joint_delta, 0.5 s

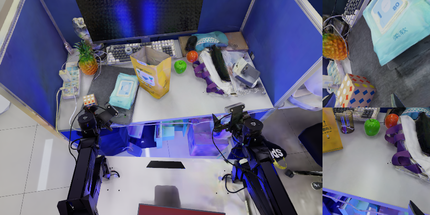R joints 10 23 19 -15 -11 -4, 245 -227 180, 87 34 -36, 36 -93 -2, 84. L joints 11 37 13 0 9 59, 277 332 128, 90 2 -44, -34 -59 -73, 53. Camera -167 28 949, 49 2 -87, 3 -100 -1

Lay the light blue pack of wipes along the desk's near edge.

R501503501505511493501 L447623554510505726499
